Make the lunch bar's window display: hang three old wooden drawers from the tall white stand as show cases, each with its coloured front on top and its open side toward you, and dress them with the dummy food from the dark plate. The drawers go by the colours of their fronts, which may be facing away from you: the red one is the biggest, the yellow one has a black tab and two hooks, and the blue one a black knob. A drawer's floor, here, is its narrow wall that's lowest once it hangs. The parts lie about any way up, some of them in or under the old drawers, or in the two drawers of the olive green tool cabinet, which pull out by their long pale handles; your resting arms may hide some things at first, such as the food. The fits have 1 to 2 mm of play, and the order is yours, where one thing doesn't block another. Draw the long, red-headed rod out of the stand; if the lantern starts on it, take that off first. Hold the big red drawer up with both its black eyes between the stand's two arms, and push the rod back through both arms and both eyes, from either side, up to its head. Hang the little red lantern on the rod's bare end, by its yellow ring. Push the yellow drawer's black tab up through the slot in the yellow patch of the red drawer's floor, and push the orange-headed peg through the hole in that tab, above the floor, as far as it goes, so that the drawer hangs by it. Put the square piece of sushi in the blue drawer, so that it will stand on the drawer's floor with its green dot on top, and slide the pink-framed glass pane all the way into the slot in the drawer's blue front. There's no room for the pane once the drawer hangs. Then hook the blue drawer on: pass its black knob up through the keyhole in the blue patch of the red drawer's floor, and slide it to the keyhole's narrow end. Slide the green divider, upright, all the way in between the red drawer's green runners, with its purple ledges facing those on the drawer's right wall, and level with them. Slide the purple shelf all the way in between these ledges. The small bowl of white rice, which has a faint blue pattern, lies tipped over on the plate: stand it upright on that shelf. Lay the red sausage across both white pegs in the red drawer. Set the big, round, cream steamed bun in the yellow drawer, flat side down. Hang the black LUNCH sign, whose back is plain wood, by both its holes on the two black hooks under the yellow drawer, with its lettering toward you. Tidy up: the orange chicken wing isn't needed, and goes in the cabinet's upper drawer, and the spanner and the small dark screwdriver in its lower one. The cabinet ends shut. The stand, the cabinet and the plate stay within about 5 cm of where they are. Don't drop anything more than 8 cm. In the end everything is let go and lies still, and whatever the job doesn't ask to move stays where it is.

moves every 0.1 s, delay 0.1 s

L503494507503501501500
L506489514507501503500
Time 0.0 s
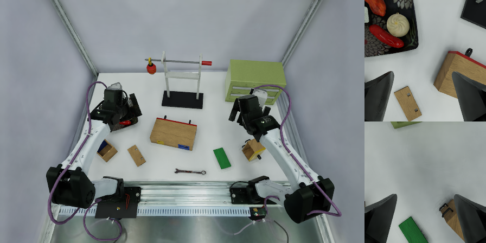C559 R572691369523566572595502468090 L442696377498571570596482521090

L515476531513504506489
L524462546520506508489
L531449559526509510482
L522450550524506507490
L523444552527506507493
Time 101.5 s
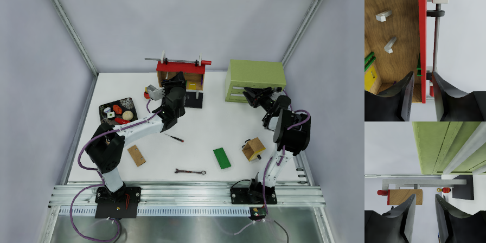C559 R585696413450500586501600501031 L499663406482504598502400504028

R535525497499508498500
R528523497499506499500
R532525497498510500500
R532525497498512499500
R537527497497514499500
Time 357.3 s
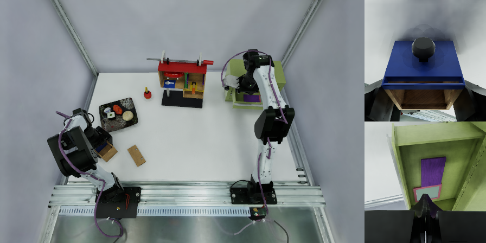C559 R584697403503598521503479598000 L406735345499600499563501577074

L502502499500500500460
L502498497499500500490
L503494496
L503487496
L503481497
L502477499
L500473501
L497475506503500502490
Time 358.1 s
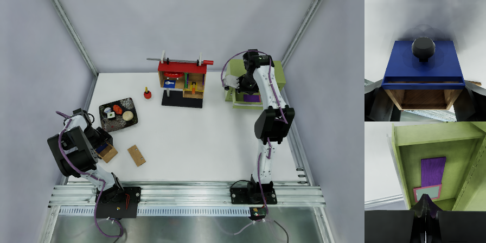C559 R584697403503598521503479598000 L407734344501600497563502577074

L497479506504500502490
L498483504503500502490
L499484503503500502490
L498485504503500502490
L498485505504500502490
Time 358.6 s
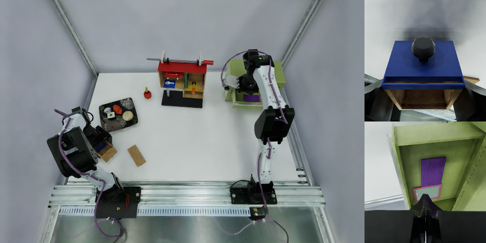C559 R584697403503598521503479598000 L406732344501600497563502577074

L498487505503500502490
L498491504
L500497501
hold
L500502499
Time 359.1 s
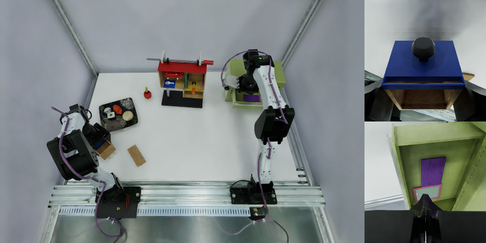C559 R584697403503598521503479598000 L406728346499600500564501577074

hold
L500502500
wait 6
L507492503502502503490
L515483506503504506490
L526480512508507508490
L533477515512508508490
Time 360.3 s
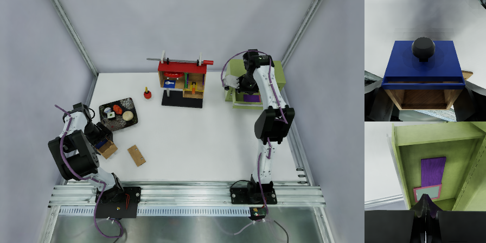C559 R584697403503598521503479598000 L409727347498600501567501574074

L534479516515507508490
L536489515515505507490
L537498514515504506490
L537503517516503505490
L523503515513501504490
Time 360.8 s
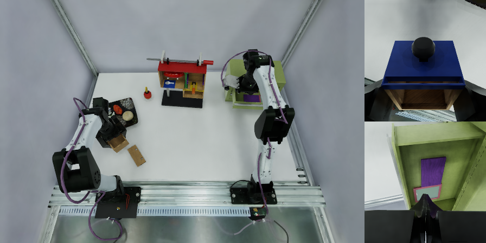C559 R584697403503598521503479598000 L426720352491598518577495563074

L523501519515501504490
L526500520516501505490
L534501521518503506490
L526499518515502504490
L523498521516501503490
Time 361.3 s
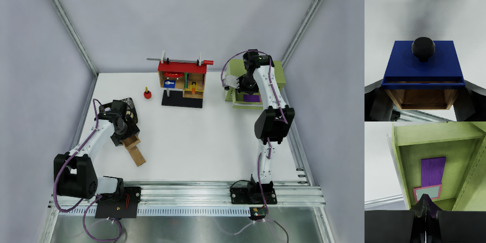C559 R584697403503598521503479598000 L440721356490594532583491555074

L524498523517501504490
L532498525520503505490
L527498520516503503490
L525498523517501503490
L526498525518501504490
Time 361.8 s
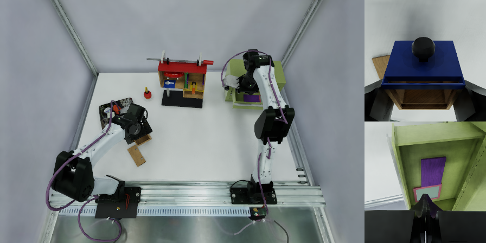C559 R584697403503598521503479598000 L453721361491588546588486545074

L532500526519502505490
L526502521515502504490
L524501524516501503490
L526499526518501503490
L534498528521503504490
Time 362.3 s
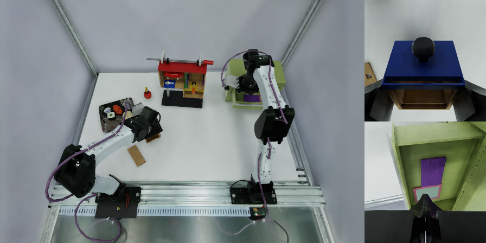C559 R584697403503598521503479598000 L465721366491580559592483536074

L528498522517502503490
L527496524518502502490
L528494526519501502490
L536494528521503503490
L529494523518503503490
